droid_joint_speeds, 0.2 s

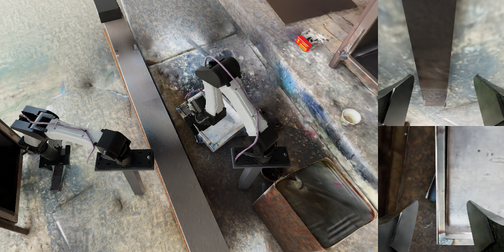R joints 40 147 43 45 5 2, 262 -50 166, 44 25 -86, 58 -81 7, 70. L joints 71 183 113 -20 6 67, 120 642 36, 11 -3 -99, 7 -100 4, 86. Camera -387 54 1296, 50 -4 -86, -3 -100 3

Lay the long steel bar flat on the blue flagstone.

[-0.01, 0.42, 0.17, 0.28, 0.01, -0.01, 0.20, -0.01, 0.28, 0.33, -0.15, -0.01, -0.01, 0.00]
